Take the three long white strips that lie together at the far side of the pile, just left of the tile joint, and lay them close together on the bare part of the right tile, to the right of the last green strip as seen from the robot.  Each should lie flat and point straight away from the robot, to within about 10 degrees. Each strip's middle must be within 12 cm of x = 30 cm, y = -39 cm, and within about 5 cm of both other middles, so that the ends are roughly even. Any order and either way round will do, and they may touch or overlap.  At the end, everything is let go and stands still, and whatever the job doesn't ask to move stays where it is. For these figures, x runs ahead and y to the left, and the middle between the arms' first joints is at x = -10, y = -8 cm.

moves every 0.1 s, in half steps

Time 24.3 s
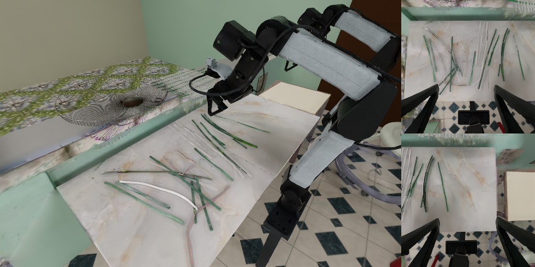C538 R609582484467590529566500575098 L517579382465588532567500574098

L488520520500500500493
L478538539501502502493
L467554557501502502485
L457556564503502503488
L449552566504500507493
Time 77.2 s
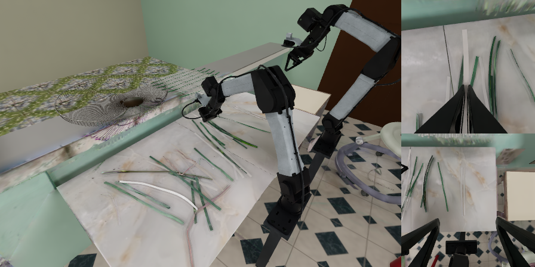C538 R609582484468590529566500575098 L508640456471586542579496561008

L556476513504488499500
L571480516502488499500
L560476515503490500500
L562474524504488499500
L560478525506486498500
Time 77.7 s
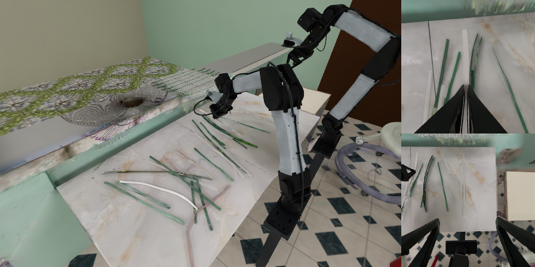C538 R609582484468590529566500575098 L521638461471585543577494563008

L565482531506484498500
L549482524504486499500
L551486533504486499500
L549488540504484499500
L554492552506484498500
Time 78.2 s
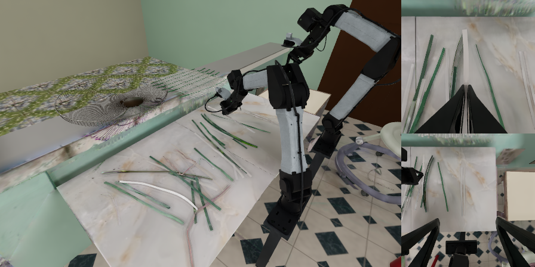C538 R609582484468590529566500575098 L533635468471584546574490567008

L543506542502486499500
L549524537497486497500
L548528536495484497500
L554524546497484497500
L545518538497488497500
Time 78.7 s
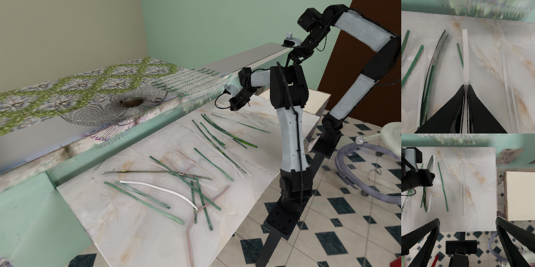C538 R609582484468590529566500575098 L545636479471583547571485569008

L548518536497488497500
L548520536497486497500
L556522545499484498500
L545524532497486500500
L548532530496486498500
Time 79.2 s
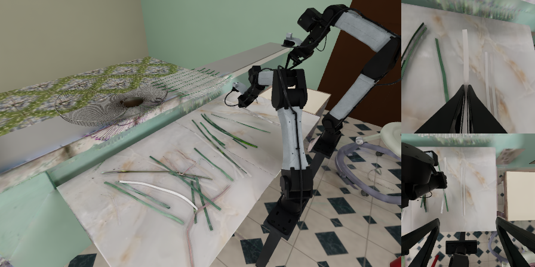C538 R609582484468590529566500575098 L557637488472582549568481571008

L547538531496484498500
L550540541499482498500
L539540528496486498500
L533552514493488501500
L521556506491490502500
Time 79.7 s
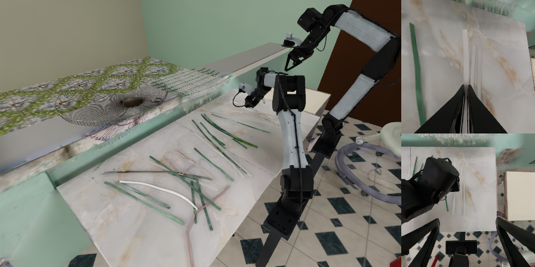C538 R609582484468590529566500575098 L568642496472582550565477573008

L513556510493492504500
L508556506494492505500
L509550505494494505500
L508536504495494504500
L505530506498496504500
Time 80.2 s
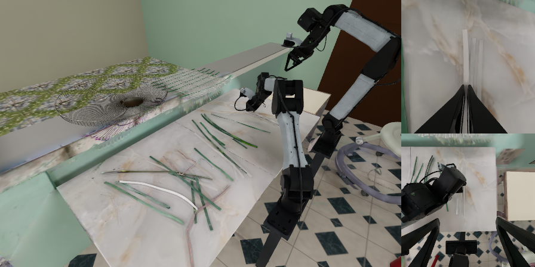C538 R609582484468590529566500575098 L570649498472583548563478574008

L500528503498494504500
L497532503497494505500
L498538501497496505500
L498542501497496505500
L500538500497496505500
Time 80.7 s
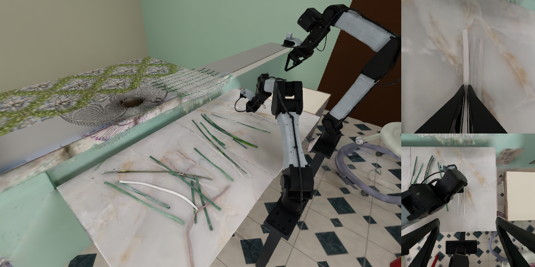C538 R609582484468590529566500575098 L570651499472583548563478575008

L499534498497496505500
L499534496494496505500
L498534494494496505500
L496532493494496505500
L498528494494496505500
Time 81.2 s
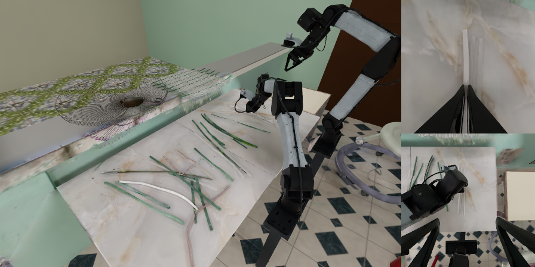C538 R609582484468590529566500575098 L570652499471582549563478575008

L498528494494496505500
L498526494495498504500
L499514496
hold
hold
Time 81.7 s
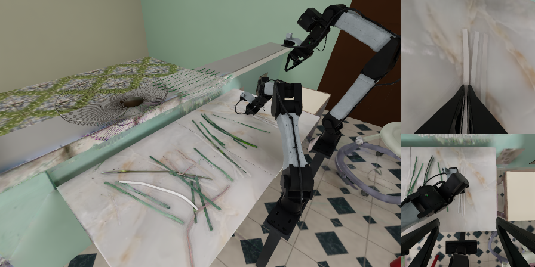C538 R609582484468590529566500575098 L570655499469583547562480576008

hold
L499502498
L499506498
L499506498500500500515
L499506498500500500515
L499506498500500500510
L497506497
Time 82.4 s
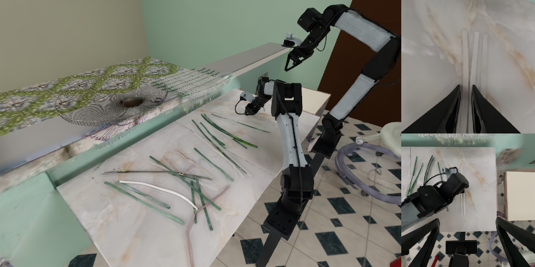C538 R609582484468590529566500575098 L570655499469583547562480576022

L499508496
L499506496
L499480490
L498452486
L496416461493500498500
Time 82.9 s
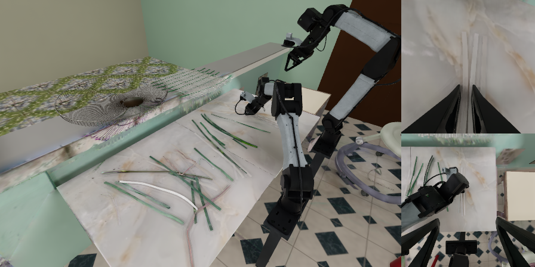C538 R609582484468590529566500575098 L570655499468582548562480576022

L494380440494500499500
L497370424496502501509
L498370423500502503509
L497390424501504504505
L497418422498504507507
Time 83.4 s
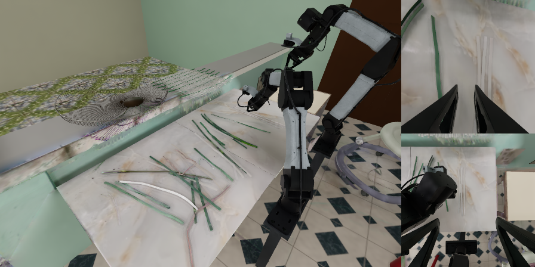C538 R609582484468590529566500575098 L569640483467585541562487577032

L498436416495504507506
L500436419496504508500
L500430419498506510506
L500424422501506510506
L500424419501506510500
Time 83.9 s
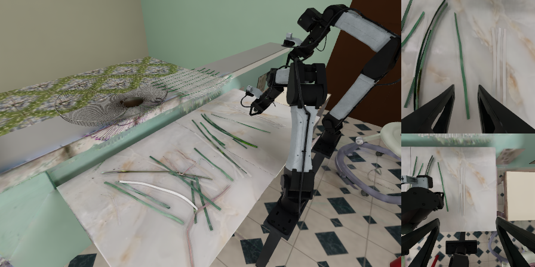C538 R609582484468590529566500575098 L569634465465586536563494577042

L498430423498506510506
L498438432498506510506
L498448442496504508500
L496456449498504507500
L497460456498504507500
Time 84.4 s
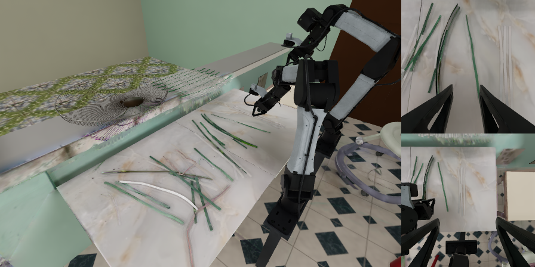C538 R609582484468590529566500575098 L569628454462586534564498577048

L497464469
L498464476
L498464478
L498466476
L498462476501504504500
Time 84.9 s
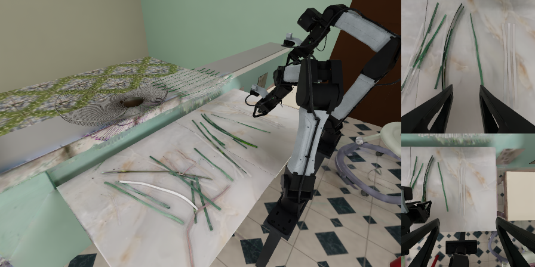C538 R609582484468590529566500575098 L569626450461586533564500576048

L499462477
L501464476
L500468479
L500470484
L498472491
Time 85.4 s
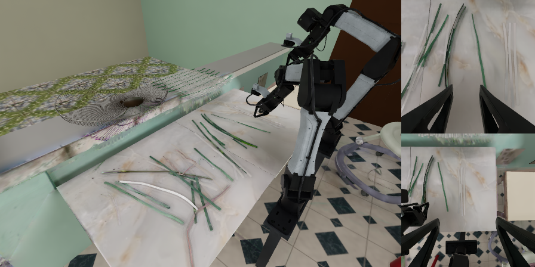C538 R609582484468590529566500575098 L569625447461586532565501576048

L498472491
L498474491
L499472493
L499474496
L499484498
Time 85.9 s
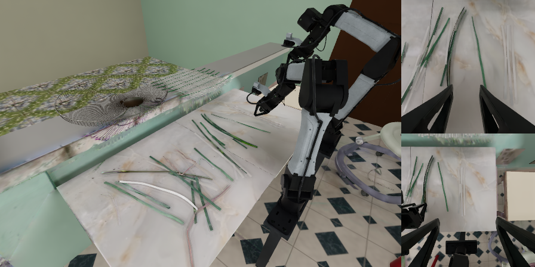C538 R609582484468590529566500575098 L569622446461586534565500576048

L500494500
hold
hold
hold
hold
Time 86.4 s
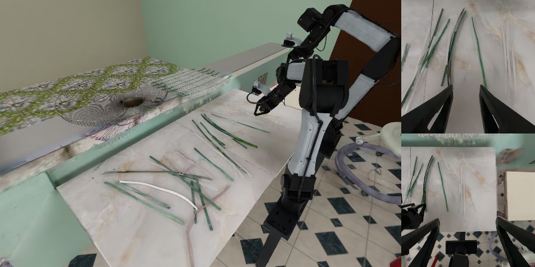C538 R609582484468590529566500575098 L569622446460585534566501575048

hold
hold
hold
hold
hold
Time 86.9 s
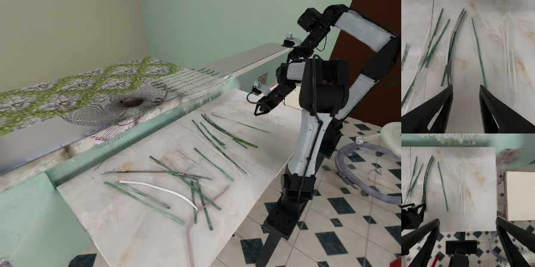C538 R609582484468590529566500575098 L569622446460585534566501575048

hold
hold
hold
hold
hold
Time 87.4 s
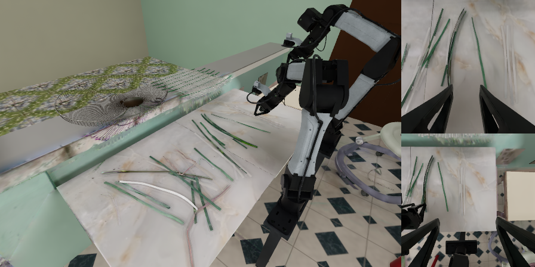C538 R609582484468590529566500575098 L569622446460585534566501575048

hold
hold
hold
hold
hold
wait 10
done
